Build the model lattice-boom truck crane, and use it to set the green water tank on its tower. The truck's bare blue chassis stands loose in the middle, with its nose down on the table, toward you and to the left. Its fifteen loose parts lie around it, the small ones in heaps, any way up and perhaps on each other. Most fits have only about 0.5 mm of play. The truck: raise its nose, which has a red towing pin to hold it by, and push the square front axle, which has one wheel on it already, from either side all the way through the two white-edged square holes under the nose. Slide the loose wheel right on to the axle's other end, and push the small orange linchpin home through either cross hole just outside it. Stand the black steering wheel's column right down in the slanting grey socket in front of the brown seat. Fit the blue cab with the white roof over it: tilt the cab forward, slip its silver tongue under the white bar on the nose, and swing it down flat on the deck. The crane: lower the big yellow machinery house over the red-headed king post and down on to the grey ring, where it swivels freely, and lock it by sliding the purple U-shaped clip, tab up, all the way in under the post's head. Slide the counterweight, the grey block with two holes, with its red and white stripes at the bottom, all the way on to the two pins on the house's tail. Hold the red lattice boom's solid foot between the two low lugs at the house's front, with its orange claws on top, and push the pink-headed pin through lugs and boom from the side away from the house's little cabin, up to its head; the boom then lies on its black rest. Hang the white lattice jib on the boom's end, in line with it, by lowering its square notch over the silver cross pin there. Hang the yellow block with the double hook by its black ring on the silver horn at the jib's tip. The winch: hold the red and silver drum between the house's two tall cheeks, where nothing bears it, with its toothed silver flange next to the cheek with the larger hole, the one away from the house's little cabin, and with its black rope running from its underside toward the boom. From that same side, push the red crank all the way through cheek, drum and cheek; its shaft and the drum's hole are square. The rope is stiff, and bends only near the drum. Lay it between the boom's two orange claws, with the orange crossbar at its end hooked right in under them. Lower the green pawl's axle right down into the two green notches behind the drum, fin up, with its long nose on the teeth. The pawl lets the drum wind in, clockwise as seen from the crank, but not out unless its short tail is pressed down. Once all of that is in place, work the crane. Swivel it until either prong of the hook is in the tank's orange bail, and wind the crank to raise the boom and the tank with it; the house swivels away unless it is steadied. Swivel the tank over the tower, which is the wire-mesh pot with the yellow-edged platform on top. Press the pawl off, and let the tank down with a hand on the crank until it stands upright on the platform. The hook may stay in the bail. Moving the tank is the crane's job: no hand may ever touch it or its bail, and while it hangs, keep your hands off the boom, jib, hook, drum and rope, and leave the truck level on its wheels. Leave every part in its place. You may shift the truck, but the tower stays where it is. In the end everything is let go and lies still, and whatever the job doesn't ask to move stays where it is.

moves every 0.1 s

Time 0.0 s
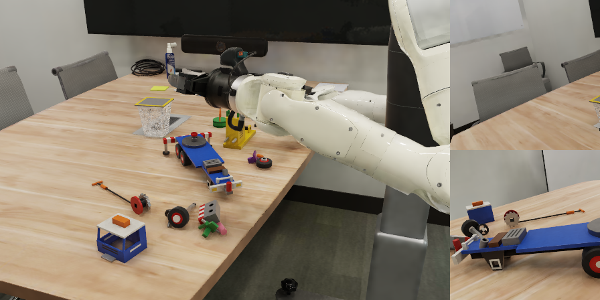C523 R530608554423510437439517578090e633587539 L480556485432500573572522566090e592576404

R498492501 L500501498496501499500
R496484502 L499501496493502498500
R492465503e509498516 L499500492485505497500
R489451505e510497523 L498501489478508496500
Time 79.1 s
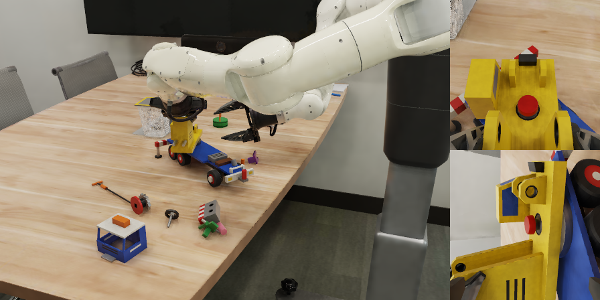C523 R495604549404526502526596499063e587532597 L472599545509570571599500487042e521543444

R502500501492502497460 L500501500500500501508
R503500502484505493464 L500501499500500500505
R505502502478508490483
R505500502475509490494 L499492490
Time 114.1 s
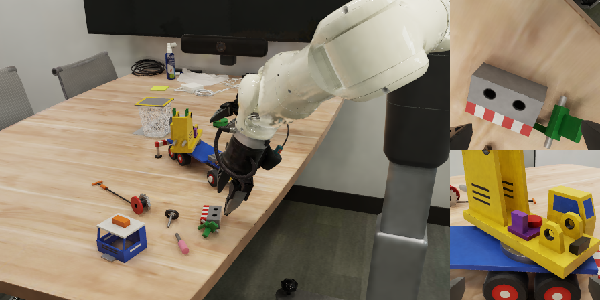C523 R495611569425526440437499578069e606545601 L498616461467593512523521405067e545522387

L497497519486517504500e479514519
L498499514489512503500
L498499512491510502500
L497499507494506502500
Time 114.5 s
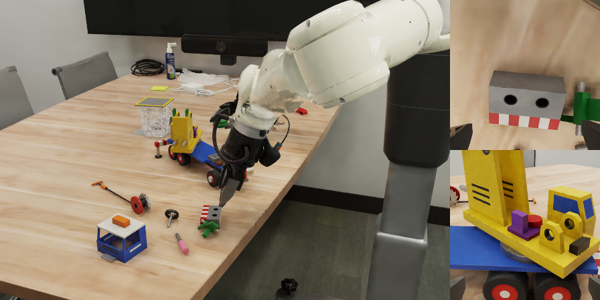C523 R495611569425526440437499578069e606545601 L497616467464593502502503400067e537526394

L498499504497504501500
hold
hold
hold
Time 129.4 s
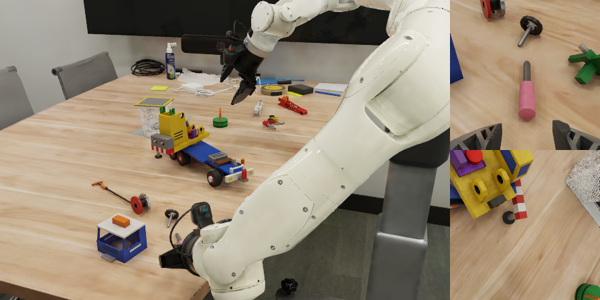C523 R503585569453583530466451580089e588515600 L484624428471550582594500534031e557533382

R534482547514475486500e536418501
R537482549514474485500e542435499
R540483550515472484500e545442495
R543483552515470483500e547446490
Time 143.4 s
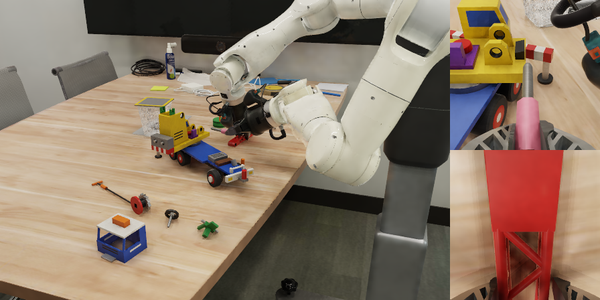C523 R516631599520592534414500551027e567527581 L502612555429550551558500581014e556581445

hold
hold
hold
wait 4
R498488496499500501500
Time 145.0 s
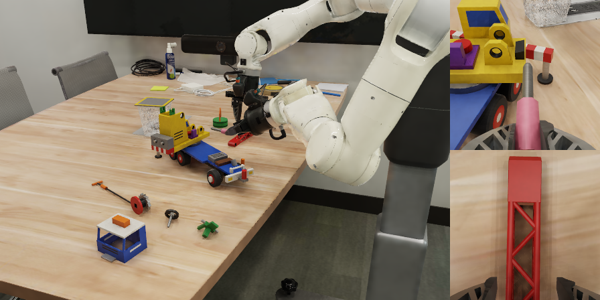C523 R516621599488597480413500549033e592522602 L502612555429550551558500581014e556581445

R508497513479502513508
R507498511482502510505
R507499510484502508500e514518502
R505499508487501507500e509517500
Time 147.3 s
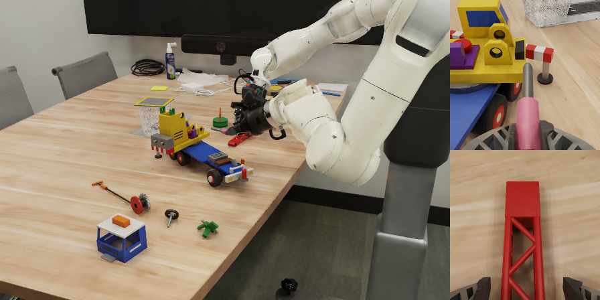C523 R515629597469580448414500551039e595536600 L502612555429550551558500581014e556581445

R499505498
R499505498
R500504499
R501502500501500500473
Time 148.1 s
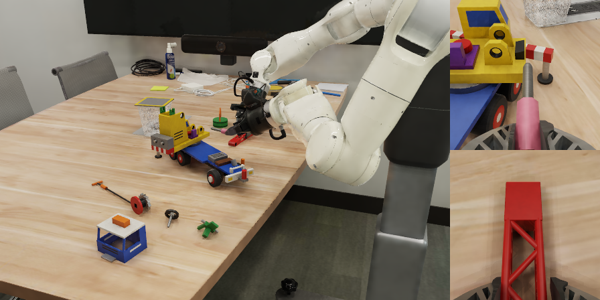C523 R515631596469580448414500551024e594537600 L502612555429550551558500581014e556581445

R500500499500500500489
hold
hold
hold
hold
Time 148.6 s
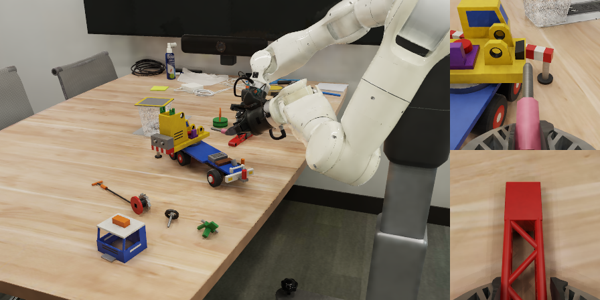C523 R515631596469580448414500551024e595537600 L502612555429550551558500581014e556581445

hold
R497485499501501500490
R495470497502501501490
R480458485505501504490
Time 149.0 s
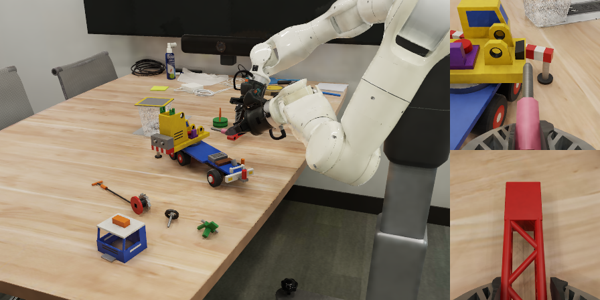C523 R513624596468581452415498553024e597532602 L502612555429550551558500581014e556581445

R469454476508502506490
R465448469509501507490
R467447472510502507490
R465453471510502507490e497490500
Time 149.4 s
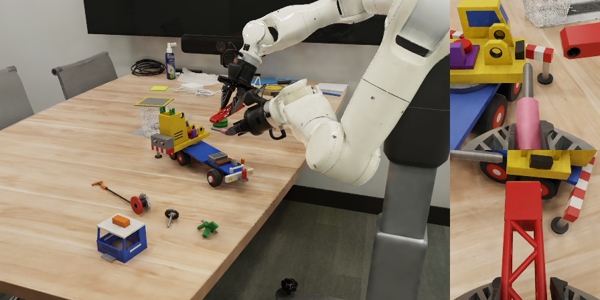C523 R502607587460584464418485556024e600524605 L502612555429550551558500581014e556581445

R464460470509502507490e489496497
R471480473506501505490
R480498479504500503490
R491507491
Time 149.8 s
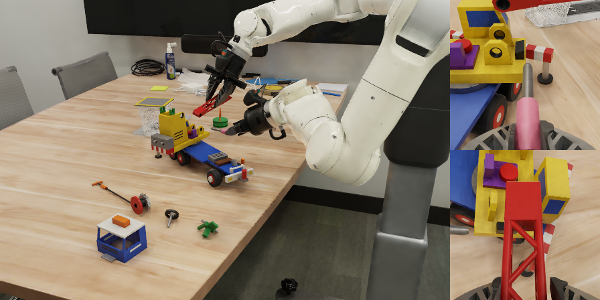C523 R490598578453585474421474556024e595523603 L502612555429550551558500581014e556581445

R498508495
R499506500
R500505498
R500502498
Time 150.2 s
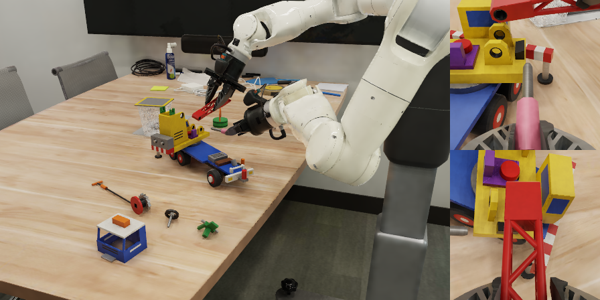C523 R489600578453585474422473556024e594524603 L502612555429550551558500581014e556581445

R500501497
R500500498
R500501498
R500501497
R500500498
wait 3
R498500498499499499490
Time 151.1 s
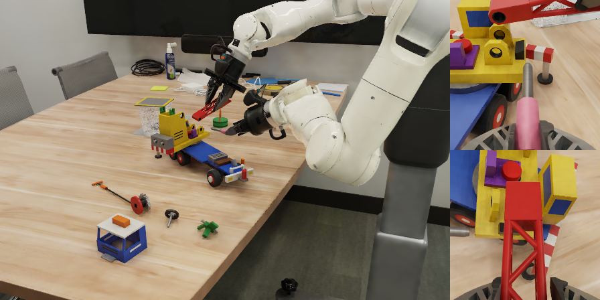C523 R490600577454585474421474556024e594524603 L502612555429550551558500581014e556581445

R497500496498499498490
R497501498
R499503500
R500505501
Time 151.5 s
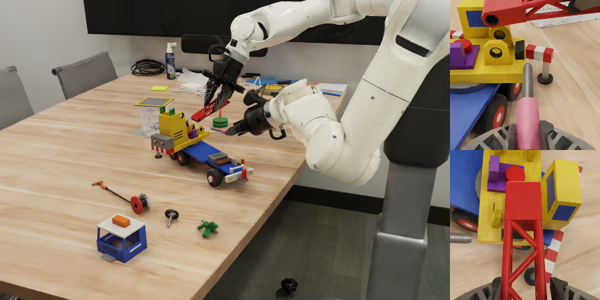C523 R489601576455585472420476555024e593524602 L502612555429550551558500581014e556581445

R500505501
R500503501
hold
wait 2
R500505501
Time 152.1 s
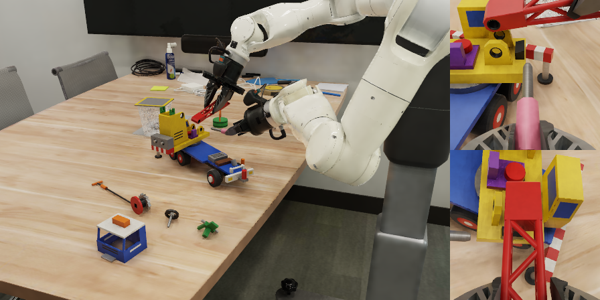C523 R489602576455585472420476555024e592525602 L502612555429550551558500581014e556581445

R500508500
R502507499
R503502498
R502501498498500496490
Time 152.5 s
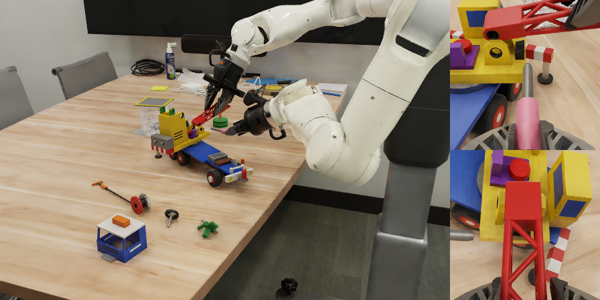C523 R489604576455585472420476555024e592526602 L502612555429550551558500581014e556581445

R501501501495500493490
R499501501494500491490
R499502501494500491490
R499503501494500491490
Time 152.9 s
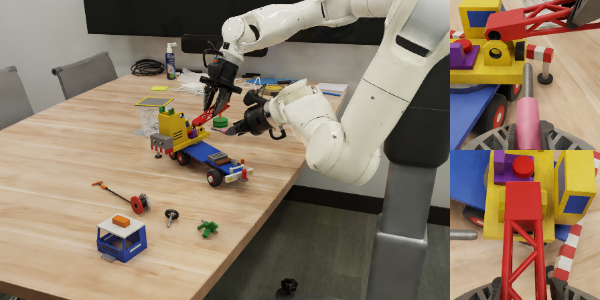C523 R489605576466587465418491557024e586526598 L502612555429550551558500581014e556581445

R499504501494500491490
R499505501496501494490
R499505501497501496490
R500505502
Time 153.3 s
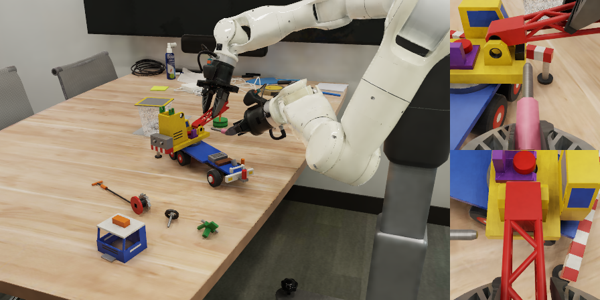C523 R489606576473588460418501557024e580527594 L502612555429550551558500581014e556581445

R499505501
R500506501
R500505501
R500503501
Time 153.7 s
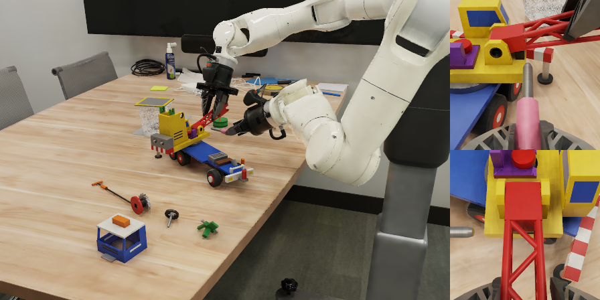C523 R489608576474588459418502557024e579528593 L502612555429550551558500581014e556581445

hold
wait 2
R500500500 L495500495
R501501500500500501490 L492499491
L493499492
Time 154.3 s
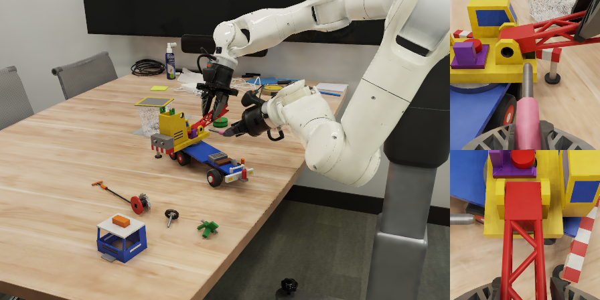C523 R488609576473587460418501557024e580528593 L500612553429550550558500581014e556581443

L495499494
L495499493
L494499493499500499490
L496499495
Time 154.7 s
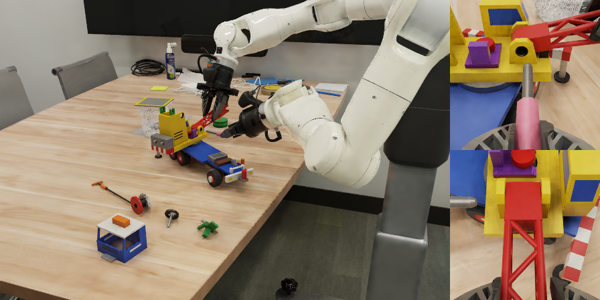C523 R489609576473587460418501557024e580528594 L498612550430551550558500581014e555581441

L496498497
L496499499
L496499502
L495500503
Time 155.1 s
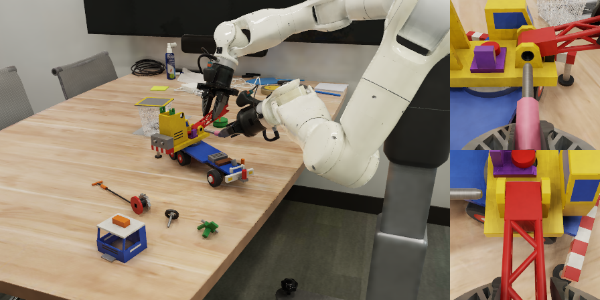C523 R489609576473587460418501557024e580528594 L497611550430551550558500581014e554580441

L497500503
L498500501
hold
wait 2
L498500501
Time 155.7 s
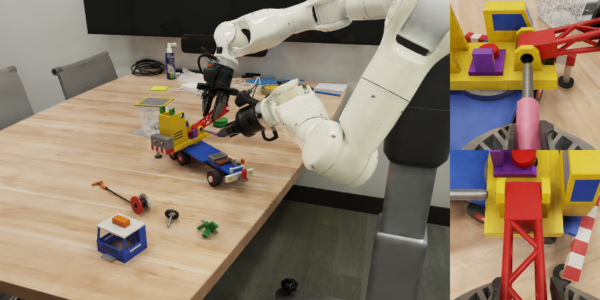C523 R489609576473587459418501557024e580528594 L496611551430551550558500581014e554580442

L497500502
L498499501
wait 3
L499499501
L498499501
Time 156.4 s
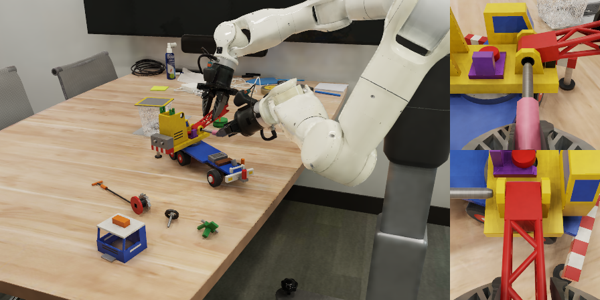C523 R489609576473587459418501557024e580528594 L495611551430551550558500581014e554580442

L499500501
hold
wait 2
L498501502500499500490
L495500504
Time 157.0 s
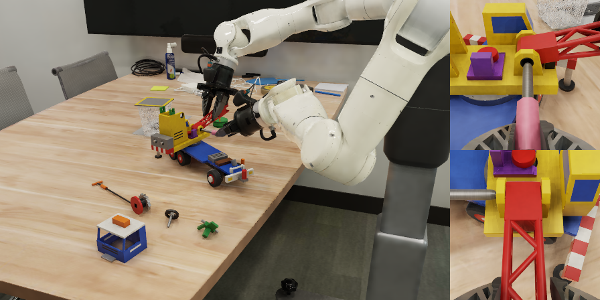C523 R489609576473587459418501557024e580528594 L495611552430551550558500581014e553580443

L495499503
L497500501
hold
hold
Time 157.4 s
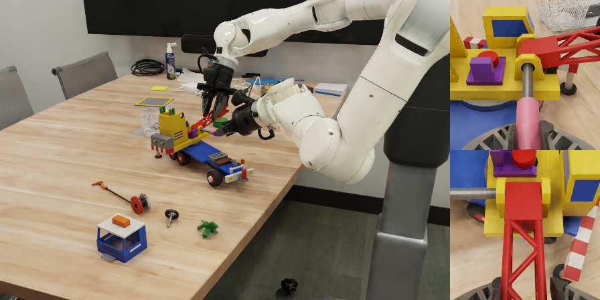C523 R489609576473587459418501557024e580528594 L494611552429551550558500582014e553580444

hold
R500499500 L498500501
L497500503
L496500503
R499499500501500499490 L496500503
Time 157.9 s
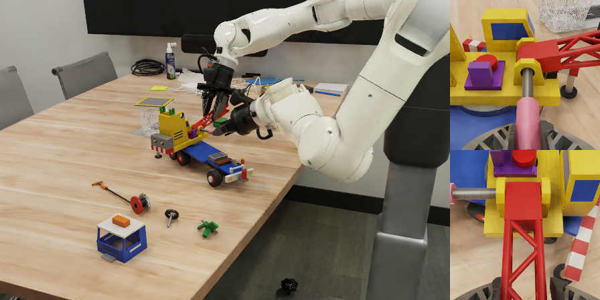C523 R489609576473587460418501558024e580528594 L492611553429551550558500582014e553579445

L497500502
R499499500502500499490 L498500501
R499498500
hold
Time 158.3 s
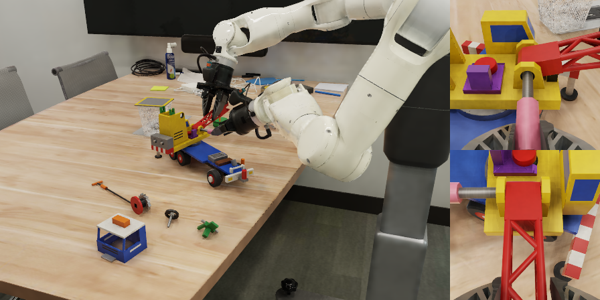C523 R489608576474588461418502558024e579527593 L492611554429551550558500582014e552579446

hold
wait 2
R499499500501500499490 L496500503
R499498500502500499490 L493500505
L492499506
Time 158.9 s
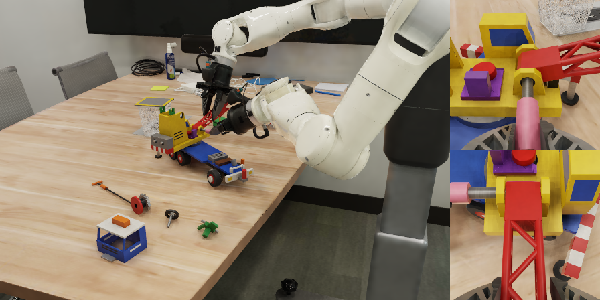C523 R489608576475589462418501558024e579527593 L490611555429551550558500582014e551579447

R499499500501500499490 L494499505
L497500503
R500499500502500499490 L497500502
R500498500 L496499503
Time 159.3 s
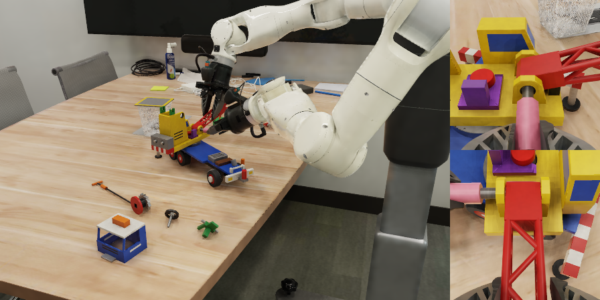C523 R489608576476590464418501558024e578526593 L488611556429551549558500582014e551578449

R500499499502500499490 L496499503
R500499500 L496500503
L496499503
L498499502
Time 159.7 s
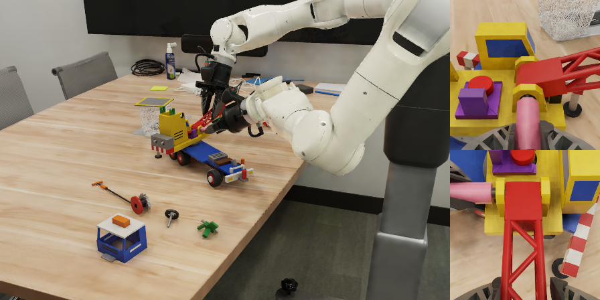C523 R488607576476591465418501558024e578526593 L487611557429551549558500582014e550578450

hold
hold
hold
R500501500499500501490 L499500501
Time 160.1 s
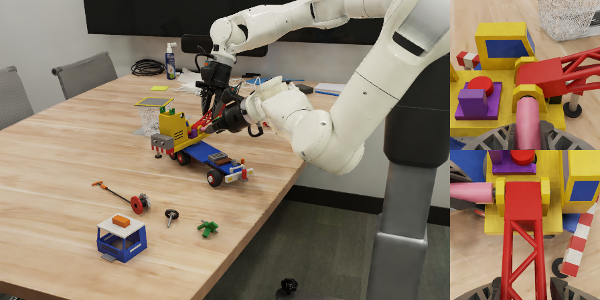C523 R488607576476591465418501558024e578526593 L487611557429551549558500582014e550578450

R500503500496500502490 L498500501
R501504500494500503490 L498500501
R501504500494501504490 L498500502
R501503500497501503490
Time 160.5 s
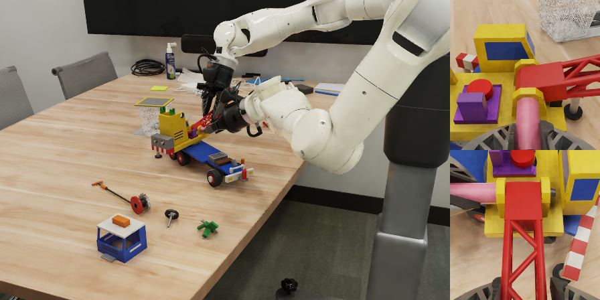C523 R489609577473587459418501558024e580528594 L486611558429551549558500582014e550577451

hold
hold
hold
hold
